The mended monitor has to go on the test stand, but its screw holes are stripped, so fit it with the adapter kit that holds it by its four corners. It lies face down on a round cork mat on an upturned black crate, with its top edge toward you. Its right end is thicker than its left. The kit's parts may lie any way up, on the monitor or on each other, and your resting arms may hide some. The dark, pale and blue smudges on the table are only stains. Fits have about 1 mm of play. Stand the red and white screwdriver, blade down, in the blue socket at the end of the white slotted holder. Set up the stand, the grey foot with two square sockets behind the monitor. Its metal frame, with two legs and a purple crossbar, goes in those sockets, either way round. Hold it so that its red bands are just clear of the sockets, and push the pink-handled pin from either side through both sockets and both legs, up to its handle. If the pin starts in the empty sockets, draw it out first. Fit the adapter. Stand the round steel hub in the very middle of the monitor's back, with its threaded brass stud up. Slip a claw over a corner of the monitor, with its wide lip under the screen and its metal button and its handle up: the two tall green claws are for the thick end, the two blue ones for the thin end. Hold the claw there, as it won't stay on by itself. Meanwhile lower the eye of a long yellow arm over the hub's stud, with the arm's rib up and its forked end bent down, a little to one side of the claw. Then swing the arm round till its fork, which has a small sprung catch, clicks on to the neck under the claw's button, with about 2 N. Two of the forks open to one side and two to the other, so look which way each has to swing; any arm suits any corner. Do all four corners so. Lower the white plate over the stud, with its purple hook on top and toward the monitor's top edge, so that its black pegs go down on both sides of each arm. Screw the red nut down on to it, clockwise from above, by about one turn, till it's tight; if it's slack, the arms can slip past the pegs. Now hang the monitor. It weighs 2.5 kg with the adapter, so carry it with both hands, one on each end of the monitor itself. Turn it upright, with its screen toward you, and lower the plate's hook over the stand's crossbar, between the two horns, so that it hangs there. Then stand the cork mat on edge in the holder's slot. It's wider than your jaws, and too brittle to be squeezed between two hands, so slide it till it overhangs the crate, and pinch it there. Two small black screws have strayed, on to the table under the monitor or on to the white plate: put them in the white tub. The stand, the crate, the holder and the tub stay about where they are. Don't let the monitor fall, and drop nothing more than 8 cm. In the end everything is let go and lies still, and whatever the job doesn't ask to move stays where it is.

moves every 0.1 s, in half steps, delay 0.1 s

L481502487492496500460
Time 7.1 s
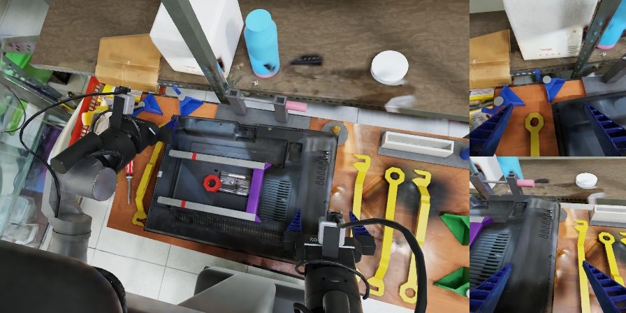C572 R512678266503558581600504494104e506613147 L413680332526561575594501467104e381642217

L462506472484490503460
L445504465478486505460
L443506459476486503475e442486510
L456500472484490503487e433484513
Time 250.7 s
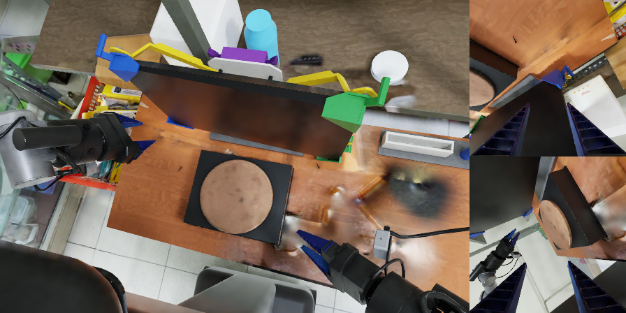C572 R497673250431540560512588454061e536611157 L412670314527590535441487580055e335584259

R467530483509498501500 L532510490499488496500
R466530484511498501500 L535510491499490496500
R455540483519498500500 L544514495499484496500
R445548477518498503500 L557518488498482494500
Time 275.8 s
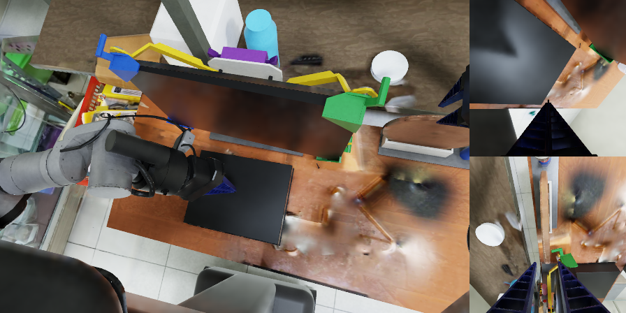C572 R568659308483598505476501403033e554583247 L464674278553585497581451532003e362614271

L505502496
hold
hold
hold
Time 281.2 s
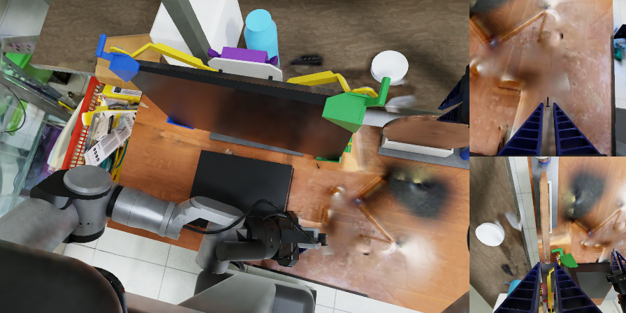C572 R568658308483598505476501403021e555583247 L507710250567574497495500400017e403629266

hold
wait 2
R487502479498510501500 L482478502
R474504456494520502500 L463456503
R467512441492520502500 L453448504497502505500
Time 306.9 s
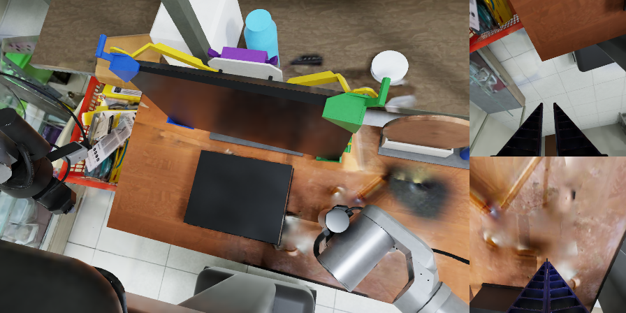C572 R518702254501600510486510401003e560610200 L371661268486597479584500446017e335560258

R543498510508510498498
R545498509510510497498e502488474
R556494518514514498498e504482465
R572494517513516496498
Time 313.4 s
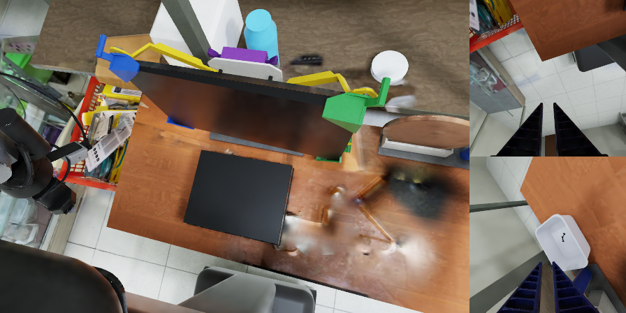C572 R618685289552577538438564455017e562607201 L371661268486597479584500446017e335560258

R482412491e512466465
R484446490
R487478493
R488496489
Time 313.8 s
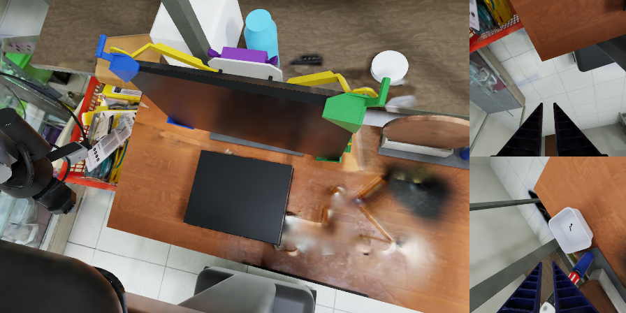C572 R615671287552577538438564455017e565601194 L371661268486597479584500446017e335560258

R493494492
R493496492
R494494494
R492494494
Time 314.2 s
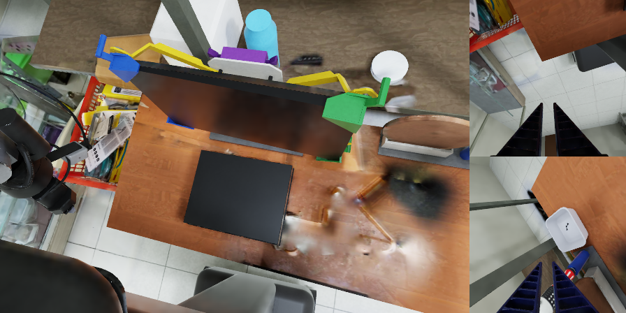C572 R613670285552577538438564455017e565600192 L371661268486597479584500446017e335560258

R496496495
hold
hold
hold
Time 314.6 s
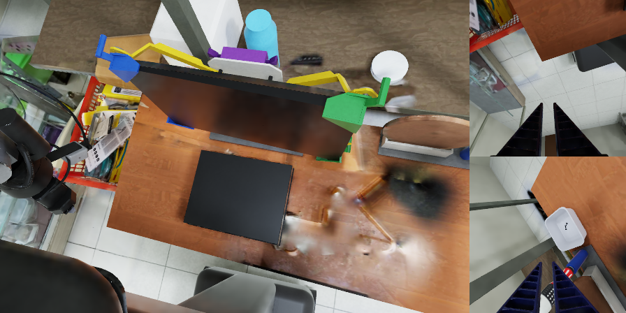C572 R612670285552577538438564455017e565600191 L371661268486597479584500446017e335560258

hold
hold
hold
hold
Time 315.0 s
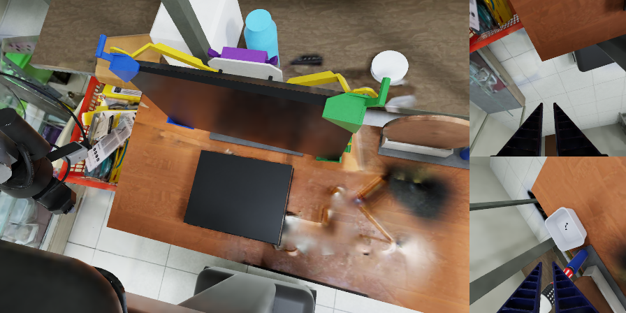C572 R612669285552577538438564455017e565600191 L371661268486597479584500446017e335560258

hold
hold
hold
hold
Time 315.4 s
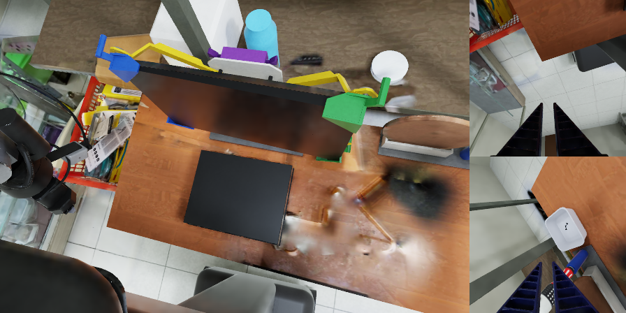C572 R612669285552577538438564455017e565600191 L371661268486597479584500446017e335560258

hold
hold
hold
hold
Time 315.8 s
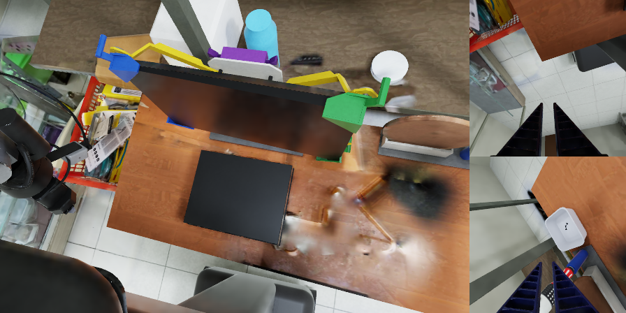C572 R612669285552577538438564455017e565600191 L371661268486597479584500446017e335560258

done
